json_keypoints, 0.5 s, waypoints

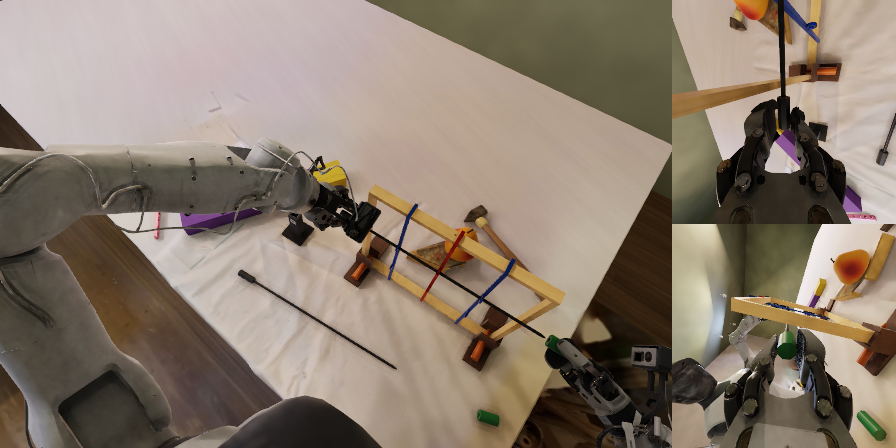R 539 -185 211, 25 96 10, 26 4 -97, 24. L 492 263 216, 50 -29 -81, -86 -7 -51, 15. Camera 177 17 868, 38 33 -86, 66 -75 0
{"right": {"points": [509.2, -300.8, 198.8, 533.6, -186.0, 232.2, 544.8, -184.4, 190.2]}, "left": {"points": [431.1, 297.8, 314.0, 476.4, 261.7, 207.5, 506.8, 264.1, 225.5]}}

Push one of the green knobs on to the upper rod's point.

{"right": {"points": [507.8, -291.1, 199.5, 534.9, -175.9, 221.5, 540.1, -175.2, 202.2]}, "left": {"points": [431.0, 297.8, 314.0, 483.0, 262.2, 211.4, 500.2, 263.5, 221.5]}}
